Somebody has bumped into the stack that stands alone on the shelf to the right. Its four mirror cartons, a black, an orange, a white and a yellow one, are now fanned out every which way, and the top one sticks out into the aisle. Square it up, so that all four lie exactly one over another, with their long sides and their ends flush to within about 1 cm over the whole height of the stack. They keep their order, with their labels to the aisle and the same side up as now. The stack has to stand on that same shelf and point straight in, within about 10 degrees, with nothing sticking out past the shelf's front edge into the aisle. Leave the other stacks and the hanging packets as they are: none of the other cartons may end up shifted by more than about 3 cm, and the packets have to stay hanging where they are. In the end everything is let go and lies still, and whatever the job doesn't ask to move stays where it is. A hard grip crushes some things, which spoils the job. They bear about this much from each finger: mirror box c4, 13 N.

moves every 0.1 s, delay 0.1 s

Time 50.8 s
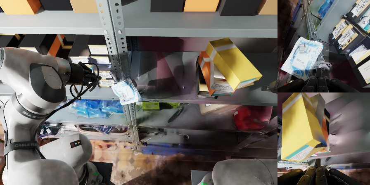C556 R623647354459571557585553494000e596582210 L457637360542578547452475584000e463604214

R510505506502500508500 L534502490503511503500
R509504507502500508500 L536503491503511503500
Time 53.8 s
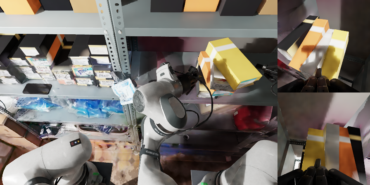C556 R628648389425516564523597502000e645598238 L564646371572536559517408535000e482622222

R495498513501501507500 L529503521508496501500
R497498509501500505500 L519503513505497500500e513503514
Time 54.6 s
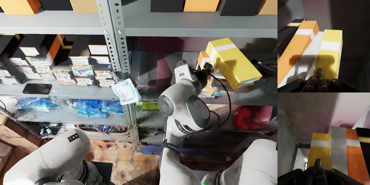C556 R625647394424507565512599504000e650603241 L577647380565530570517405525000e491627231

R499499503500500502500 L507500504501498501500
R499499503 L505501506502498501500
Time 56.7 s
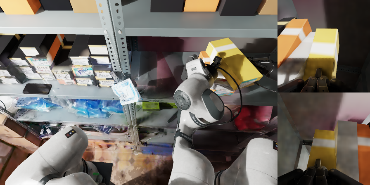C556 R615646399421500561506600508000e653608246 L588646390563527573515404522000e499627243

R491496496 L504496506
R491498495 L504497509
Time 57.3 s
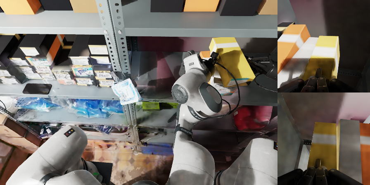C556 R614645398420500561506600508000e653608245 L585646398562527574515404523000e500626248

R491500496 L506498506
R492500497 L507498503
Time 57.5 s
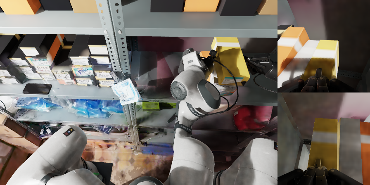C556 R613645398420500561506600508000e653608245 L585646400562527574515404523000e501626250

R492501497 L507499501
R493502498 L506499502
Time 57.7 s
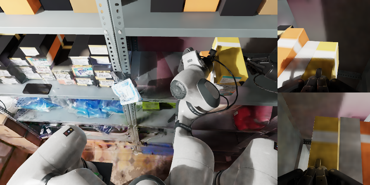C556 R613645397420500560506600508000e653608244 L585646401562527574515404523000e501626250

R495503498 L505500502
R498502499 L503500501
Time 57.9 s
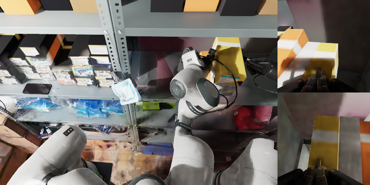C556 R613645397420500561506600508000e653608244 L585646402562527573515404523000e502626251

R500502499 L500500501e500495501
R502501500 L497500502e500495501
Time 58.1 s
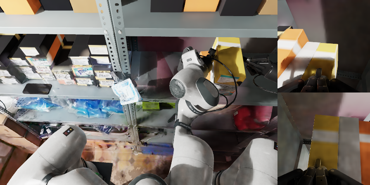C556 R613646397420500560506600508000e653608245 L585646402563527573515404522000e502626251

R502501500 L496500503
L498500502
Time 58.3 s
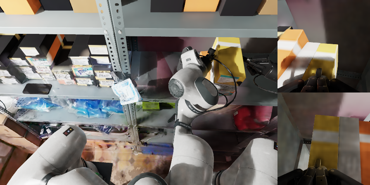C556 R613646398420500560506600508000e653608245 L584646403563527573515404522000e502626251

hold
hold
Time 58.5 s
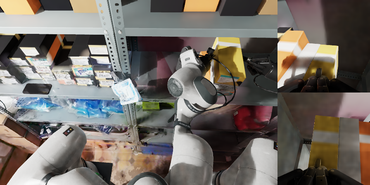C556 R613646397420500560506600508000e653608245 L584646403563527573515404523000e502625251

hold
hold
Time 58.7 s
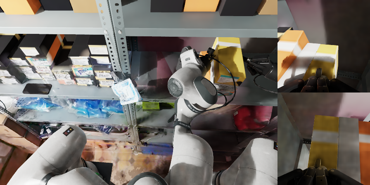C556 R613646397420500560506600508000e653608245 L584646403563527573515404523000e502625251

hold
R504509498499503500500 L496509500499500500500
R508517497498506499500 L492518499497499501500
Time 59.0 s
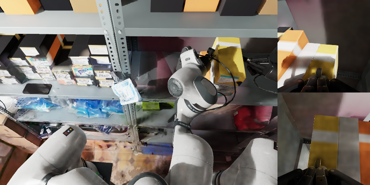C556 R614647397420500560506600507000e653608244 L584647403563527572515404523000e502626251

R505526496498510498500 L493529499496499502500
R498528497498511498500 L498532497495499502500
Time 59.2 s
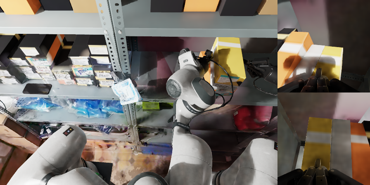C556 R616652397424502565507600505000e653609242 L582653403562530572516405526000e502626251

R492525500498510498500 L503527497496499502500
R491519502499508498500 L506521499497498502500
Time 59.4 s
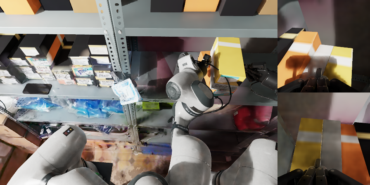C556 R614658396429504570509600503000e653611240 L582659402562533571517406529000e502627252

R492508502500504499500 L509509499
R491502500 L509504498
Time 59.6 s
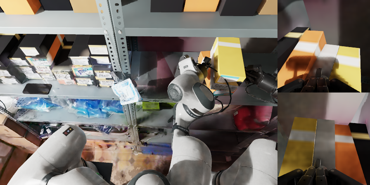C556 R613660397432505573510599502000e653612240 L584662401561534572517406530000e502627252

R492497499 L508498497
R491496499 L510497495
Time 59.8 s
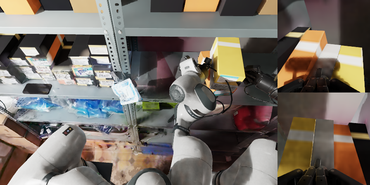C556 R612660397432505573510600502000e653613239 L584662402560534573517406530000e502627253

R490494500 L509496496
R490493501 L509494496
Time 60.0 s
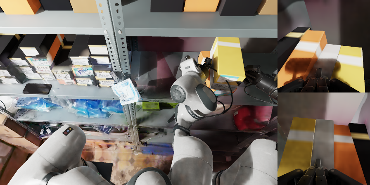C556 R612659397433505574510599502000e653613239 L584661402559534573517406530000e502627253

R488494506 L506495496
R487496509 L505495496
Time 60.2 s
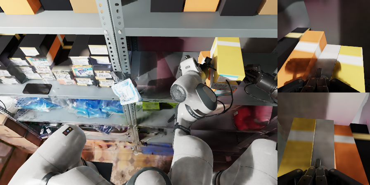C556 R612658397433505574510599502000e653613240 L584661402559534573517406530000e502626253

R486498514 L503496496
R486499516 L504496495
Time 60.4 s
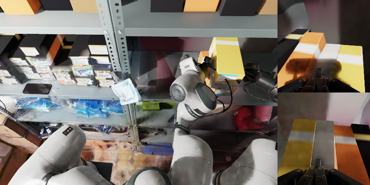C556 R611658400433505574510599502000e654613242 L582661403559535573517406530000e502626253

R488499510 L506496494499503499500
R488500506 L507497494499503499500
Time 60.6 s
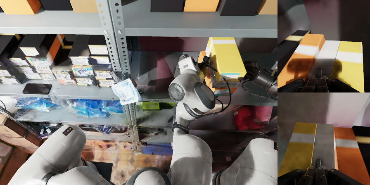C556 R610658403433505574510599502000e655614244 L581661403559535573517406531000e502626253

R488501504 L508498494
R489503504 L506499496
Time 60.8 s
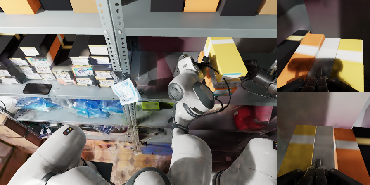C556 R610658404433505574510599502000e656615246 L581661403559535573518407531000e502626253

R491504503 L505500496
R495503501 L504501496
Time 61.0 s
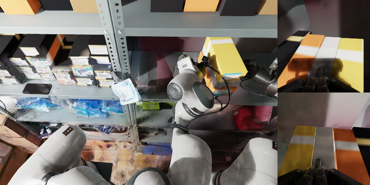C556 R610659405433505574510600502000e656615247 L581661403559535572517407531000e502626253

R499501500 L502501497
R501500500 L499501498
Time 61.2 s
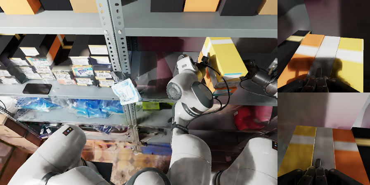C556 R610659405432505573510600502000e656615247 L581661403560535572517406531000e502626253

R503501501 L498500499
R502501500 L498500500
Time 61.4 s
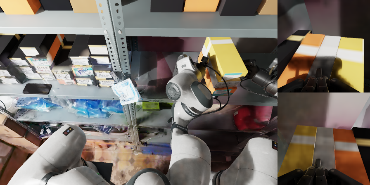C556 R610659405432505573509600503000e656616247 L580661403561535571517407531000e502626252

hold
hold
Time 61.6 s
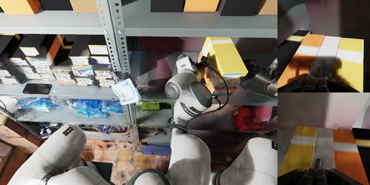C556 R611659405432504573509600503000e656616247 L580661403561535571517407531000e502626252

hold
R504510499 L495509498498498499500
R508520499 L492518497496497499500
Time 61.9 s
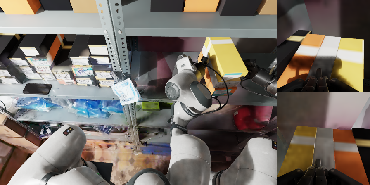C556 R611660405432505573510600502000e657616248 L580662403561535571516407532000e502626252

R507529500 L494529497494495499500
R502531501 L499530498493494498500
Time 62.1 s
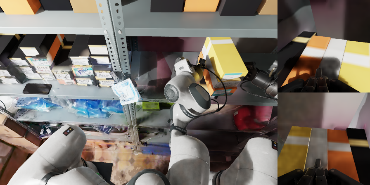C556 R613666405432506573510600502000e657618248 L578668402559538572515408536000e502627252

R496526501 L505524501495495499500
R494518500 L508516503497497500500
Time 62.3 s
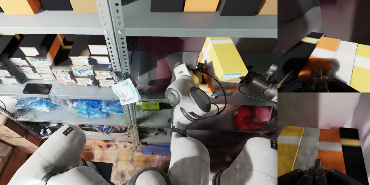C556 R612673405431505573509600502000e658621249 L579674401556540572512409540000e503627253

R492506499 L510506501
R490502499 L510502499
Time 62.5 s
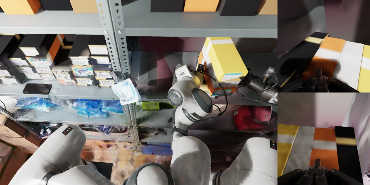C556 R611674405431505573510600502000e659622250 L580675402556541572512410541000e503627255

R491497499 L509497497
R489494498 L510495497
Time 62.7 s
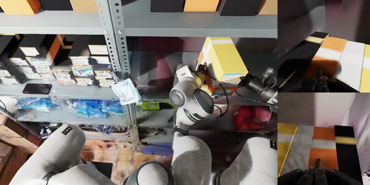C556 R610674405432506573510599502000e659623250 L581675402555541573512410541000e503627256

R488492499 L507494500
R487490500 L505492502
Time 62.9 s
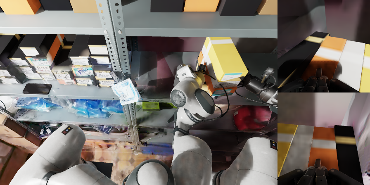C556 R610674405433506574510599501000e659623249 L581675402554541573512410542000e503626256

R483492503 L501493509
R481494505 L499494512
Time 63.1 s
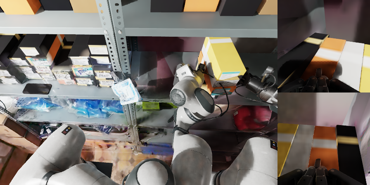C556 R609672405433506574510599502000e659623250 L580674404554541573512410542000e504626257

R484497504 L502495508
R486498504 L504496506
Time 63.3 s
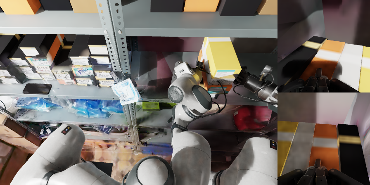C556 R606672407432506573510599501000e659623251 L577674407554542573512410542000e504626258

R487498503 L505496504
R487498503 L504497504
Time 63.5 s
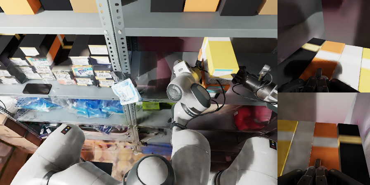C556 R606672407432506574510599502000e659624252 L577674408554541573512410542000e504626259

R489501502 L504499503
R494502500 L505500499
